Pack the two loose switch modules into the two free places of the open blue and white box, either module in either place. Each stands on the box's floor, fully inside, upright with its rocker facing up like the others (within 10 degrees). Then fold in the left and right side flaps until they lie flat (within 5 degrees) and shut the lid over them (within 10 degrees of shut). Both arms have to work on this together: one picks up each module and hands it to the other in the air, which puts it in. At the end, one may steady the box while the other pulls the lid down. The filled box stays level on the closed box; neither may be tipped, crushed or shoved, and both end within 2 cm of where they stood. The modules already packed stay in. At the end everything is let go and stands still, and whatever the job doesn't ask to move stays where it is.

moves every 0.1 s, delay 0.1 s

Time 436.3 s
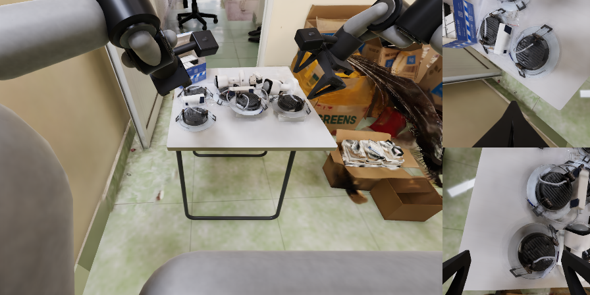C546 R550572374454588515480474595089e610542283 L474568367507579561544553428000e417523279

B519503499
B519503499
B519503500
B519503500
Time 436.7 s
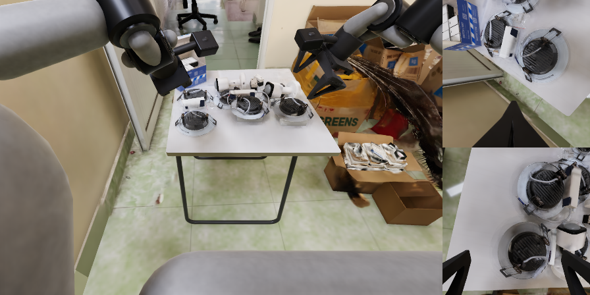C547 R547575373454588514480474594089e607545283 L471571367507579561544553428000e414526278

B518503500
B518503500
B518503499
B519503499
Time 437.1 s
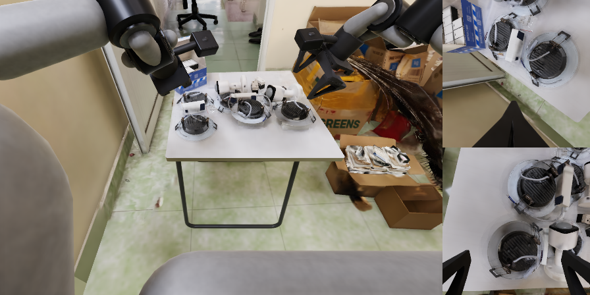C546 R548571371454588514480474594089e608541281 L472566365507579561544553428000e415522277

B519504500
B519504500
B519503500
B519503500
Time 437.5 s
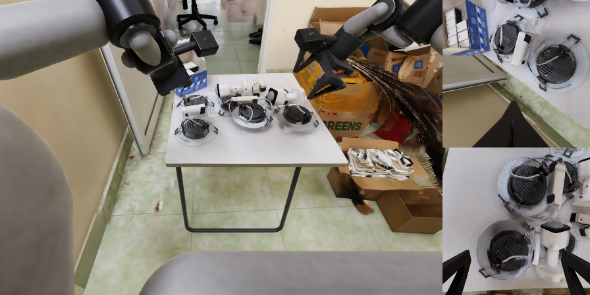C546 R548573375454588513478474594089e610543286 L472569367505579562546553429000e418524277

B519503499
B519503499
B519503500
B519503500
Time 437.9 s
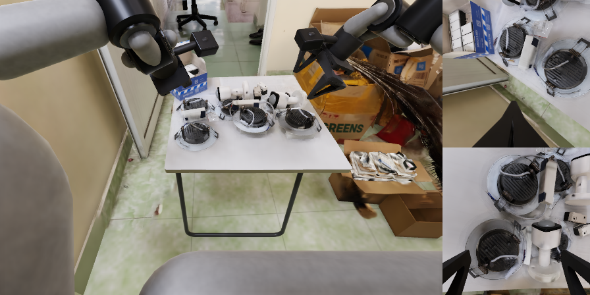C546 R548573374454588514480474594089e608543283 L472569367507579561544553428000e416524279

B519503500
B519503500
B519503499
B519503499
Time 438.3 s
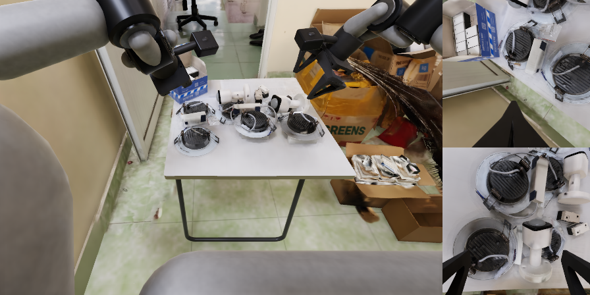C546 R552572375454588514479474594089e612543285 L476568368506579561545553428000e420524279

B519503500
B519503500
B519503500
B519503500
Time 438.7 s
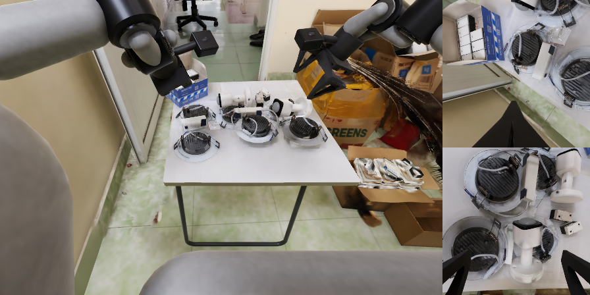C547 R552573373454588515480474595089e611543282 L475568366507579561544553428000e419524278

B519503499
B519503499
B519503500
B519503500
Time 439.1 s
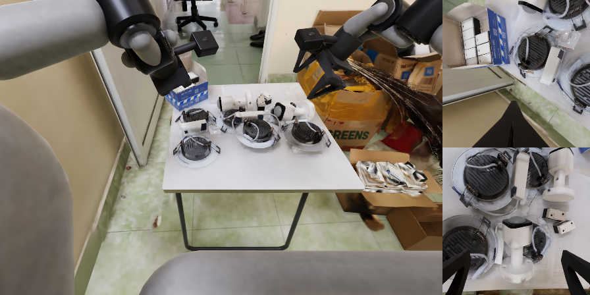C545 R550571375454588514480474594089e609541284 L473566368507579561544553428000e417522280

B519503500
B519503500
B519503499
B519503499
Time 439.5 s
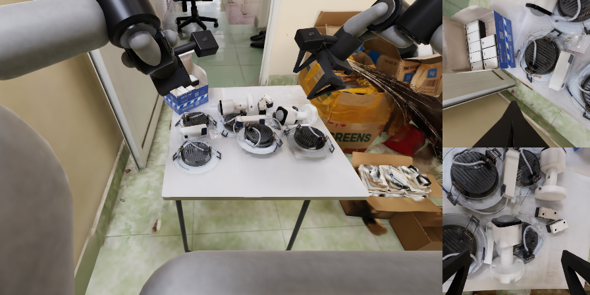C546 R552574374454588514480474594089e612545284 L476570367506579561545553428000e419526278

B519503500
B519503500
B519503499
B519503500
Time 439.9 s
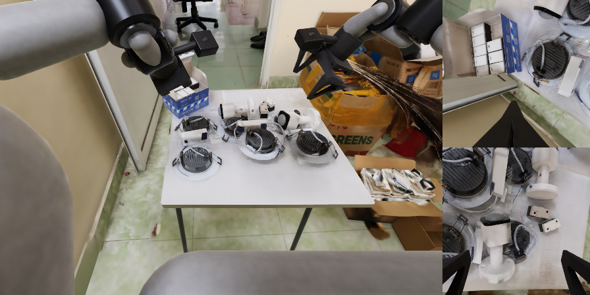C546 R554574376454588514480474594089e614545286 L478570369506579561545553428000e422526281

B518503500
B518503500
B518503500
B519503499
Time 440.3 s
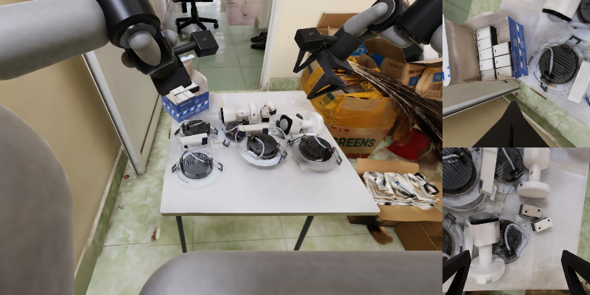C546 R547570373454588514480474594089e607540283 L471566366506579561545553428000e415521278

B519503499
B519503500
B519503500
B519503500
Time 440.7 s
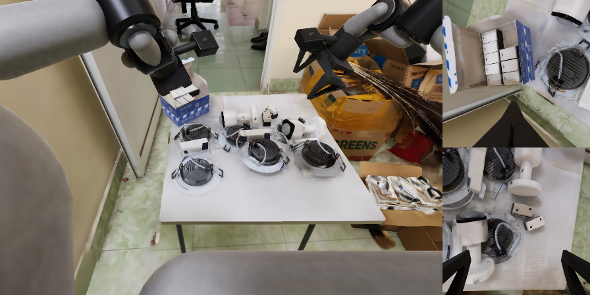C546 R551571376454588514479474594089e611541287 L474566368506579562545553428000e419522279

B519503499
B514503499
B509502500
hold
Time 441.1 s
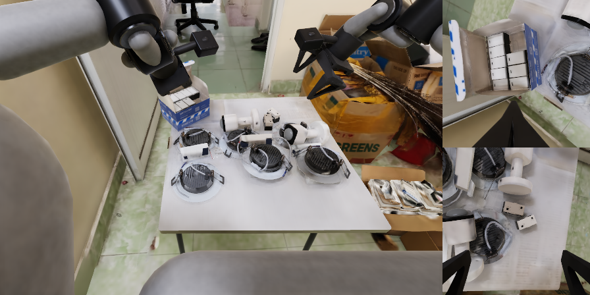C546 R548575378454588514478474594089e609545288 L472570370505579562546553429000e417526280

hold
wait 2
R495506505498496493494 L501504512505498506500
R490512511497492486494 L502509525509496513500
R481512514498490483489 L505512531511496516500
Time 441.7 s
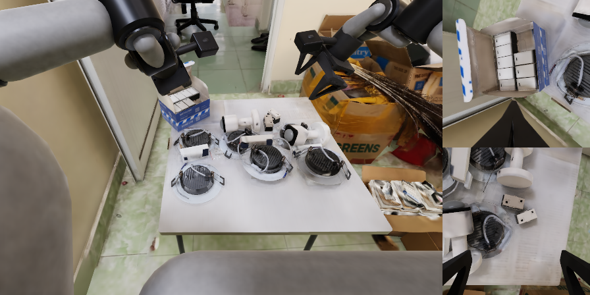C546 R552575376463592510474480594083e607540287 L473568371497575566542561433000e421525281

R478507514499489484493e470482528 L507511530511497515500
R482507515498490484489e468477526 L505506531512497515500e525511526
R485506516498491483493 L504507531512496516500e527512525
R484506514499491485491 L503506530511497515500
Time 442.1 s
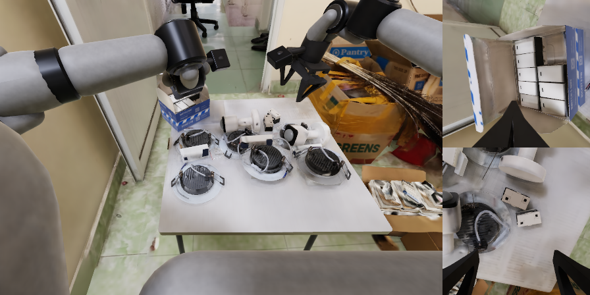C546 R546581381485599502458492591068e596536297 L474574383478561576530578446000e430531292

R483509511499492487495 L503506529510498512500
R488520506498495491495e476489512 L496503525507498507500
R492525503499497495500e483489507 L492501520504499503500
R495521504500498497500 L492502515
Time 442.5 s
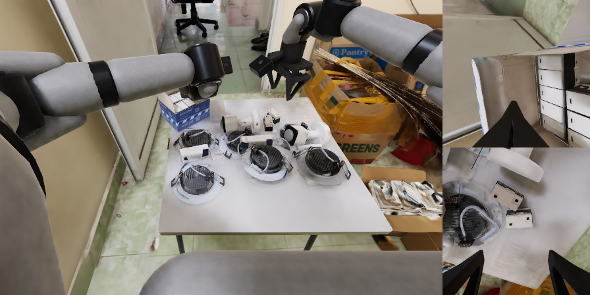C546 R542587384499600500451500587062e587533303 L473576392469551580523586454000e437534298

R496509504 L494500508
R496503502 L494498507
R496499501e495487500 L494497509
R497500501e495484500 L491497510
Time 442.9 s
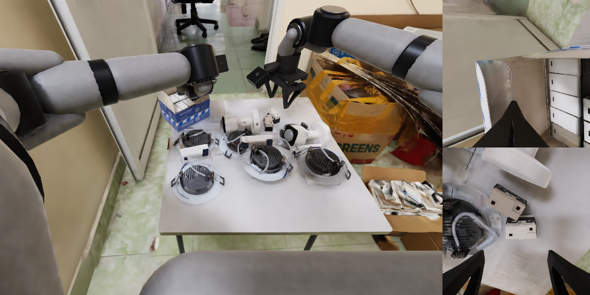C546 R542592384500600499451501587061e584533303 L470576397469550581522587455000e438533298

R498497502 L495498506
R496495502 L496499505
L496499506
Re495487499 L494498506
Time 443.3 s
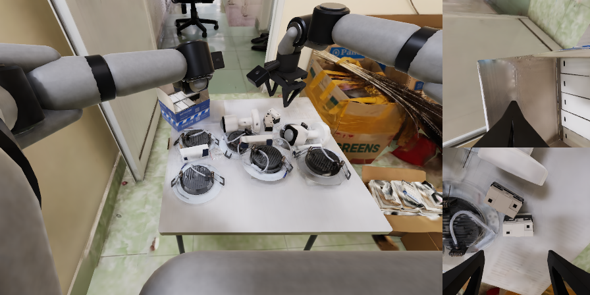C546 R542591385501600499451501587061e583530303 L468575399469550581522587455000e438532298

Re494486499 L495497506
R501498502 L496498506
R501498502 L496499504
L499500502
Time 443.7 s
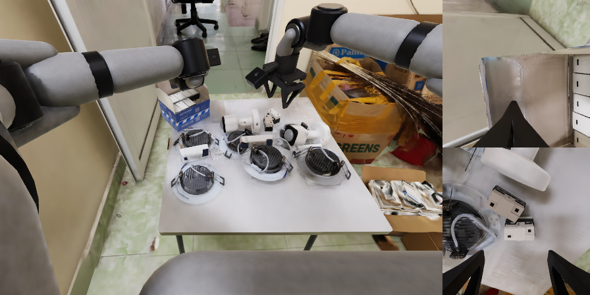C546 R541591384501600499449502586061e582527303 L466574401469550581522587455000e438531298

hold
hold
hold
R500502499
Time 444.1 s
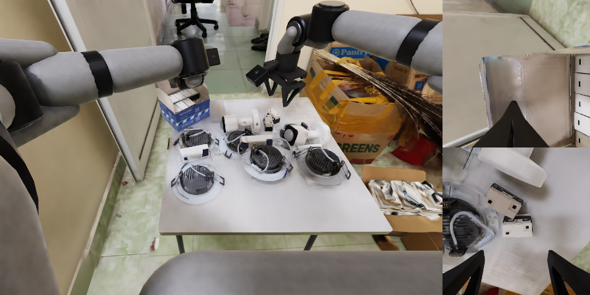C546 R541591385501600499450501587061e582527303 L466574401469550581522587455000e438531298

hold
hold
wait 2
R499512500 L507498488
R497524500 L514496475
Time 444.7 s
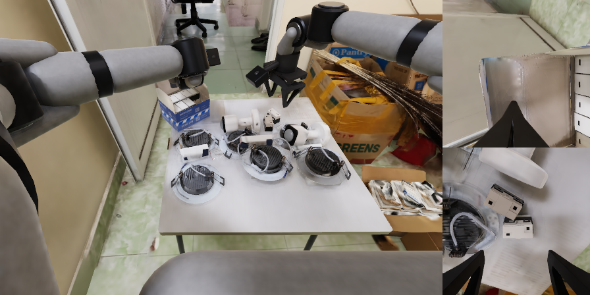C546 R541591385500600500450500587061e582527303 L466574401469550581522587455000e438531298

R497527499 L519496468499501500514
R498528498 L515497469499500499506
R500523500 L507498473496500495508
R501519500 L505498476493501491500
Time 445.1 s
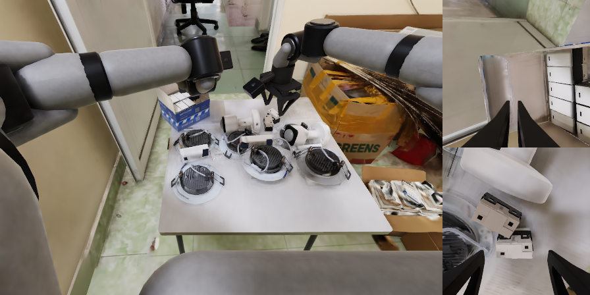C546 R540600385500600500450500587061e581530304 L475571390472551581522586453006e435531296

R501512499e496500501 L500494480492502489516
R501506500e497496500 L501494481490503487513
R500501500500500500460 L501494481489504486520
R497496502501500501460 L502490482490504486514
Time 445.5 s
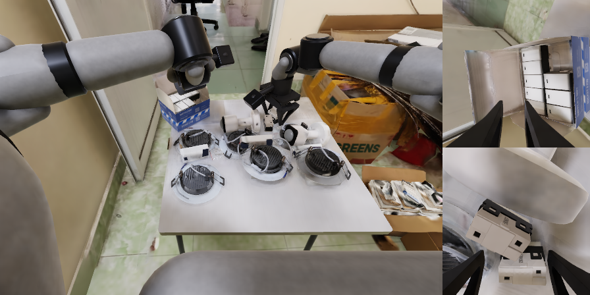C546 R541607384502600498450502587054e580532305 L477570381485565574533574442023e429528291

R498496501501500501460 L502490482490504486521
R498498501501500501460 L502492482490504485514
R499499501500500500460 L502492481489504485521
R498499500500500500460 L502492481489504485514
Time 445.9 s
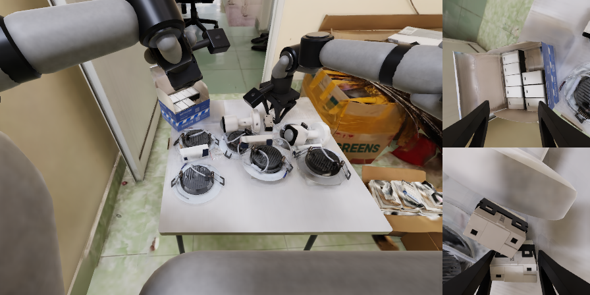C546 R541606384501600499450501587042e580531305 L479566374508577563543555428052e423523283

R500487499 L501497488493502492508
R501476499 L499499496
R499478500 L500502498
R502481502e498485498 L500502498
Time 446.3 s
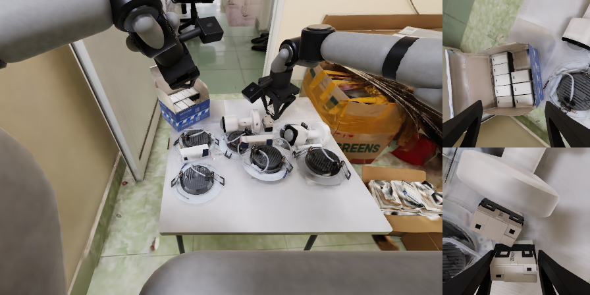C546 R539600384500600500449500586042e580529304 L479564371514579559545548425060e421520280

R502483499e498485498 L500502498
R504484500 L500502498
R503486500 L500502498
R504490499
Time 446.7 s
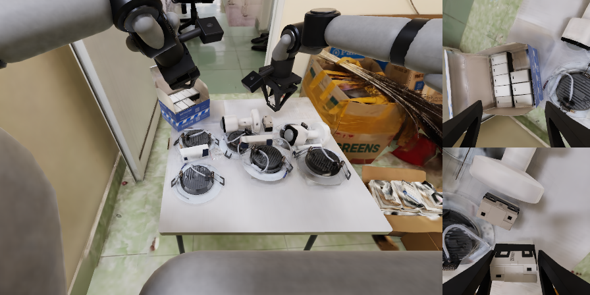C546 R539593384500600500449500586042e579524304 L479564371514580559545548425060e421520280

R504491499
R503491500
R501491500
R501492499e496490498
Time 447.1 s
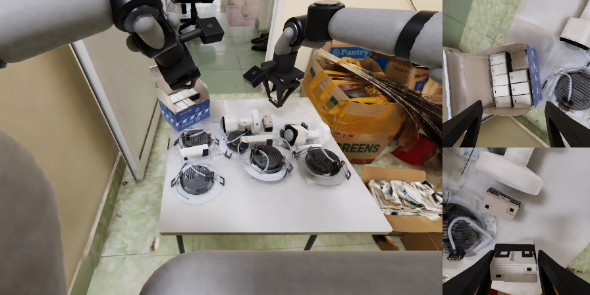C546 R540590385500600500450500587042e579523303 L479564371514580559545547424060e421520280

R502493499e495489498
R504494502
R502498501
hold
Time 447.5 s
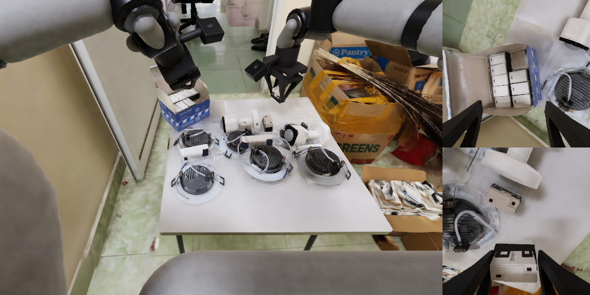C546 R540587384500600500450500587042e579520303 L479564371514580559545547424060e421520280

hold
hold
R494496495498502508490 L502499498501504493500
R488490490496504515490 L503498496501507486500
R488487488495505518490 L499498496500508483500
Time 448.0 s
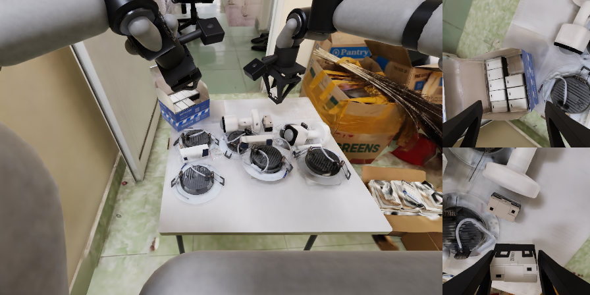C546 R538586383493600497451499587042e579520302 L481564370522578558545545423060e419520278

R489486489495505518490 L498499496500508483500
R488489488495505518490 L501499494500508483500
R488490487495505518490 L501499494499508484500
R488488488495505518490 L501498495500508484500
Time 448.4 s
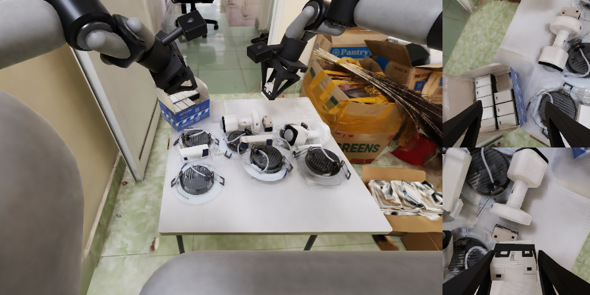C546 R531580378467594492457493590042e586520299 L482563368547570554545533417060e414520269

R489488488495506518490 L500497496500508484500
R489488488495506518490 L498499496500508484500
R489488488494505517490 L499498496500508483500
R488488488494505517490 L500498495500508483500
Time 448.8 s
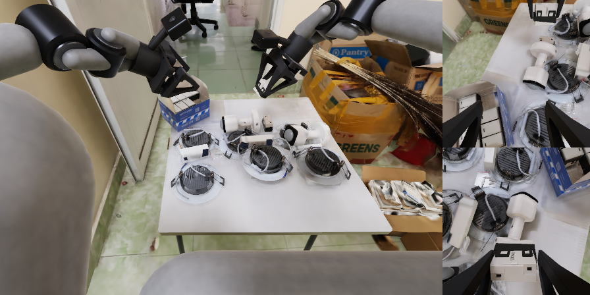C546 R525573372440579488467489594042e593523296 L485562365572553545540521411060e412521264

R487487488495505518490 L499497496501508484500
R488488487495505518490 L500497496501508484500
R489488488495505518490 L501497496500508484500
R488488488495504518490 L501497496500508483500
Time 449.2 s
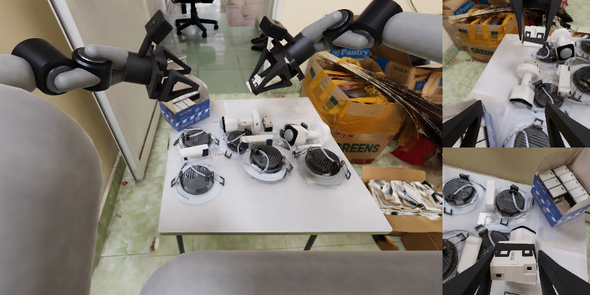C546 R519568368423563488476489596042e598526293 L485561363585537537534514407060e411524263

R487487487495504518490 L501496496501509483500
R487487487495504518490 L503497495501509483500
R487486487495505518490 L503497495501509483500
R488486488495505519490 L503496495501509483500
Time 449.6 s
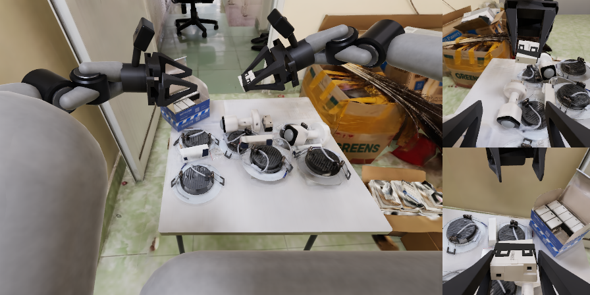C546 R513562363407536490486491599042e603530289 L486560360596512524524505403060e411532266

R488487487495504519490 L502496495501508483500
R488488487495504518490 L502496495502508484500
R487487487495504518490 L502497496502508485500
R486486486495504518490 L503496497501507486500
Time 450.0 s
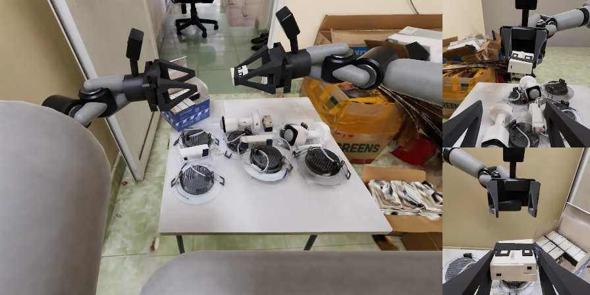C546 R508555358401509495494495600042e606536287 L487559358599490513513501401060e412541269

R487487486495504518490 L503496496501506487500
R493494491497502511490e504516496 L504495496502506486500
R498501496498500503490e502510498 L505494496502507485500
L509494497501505490500
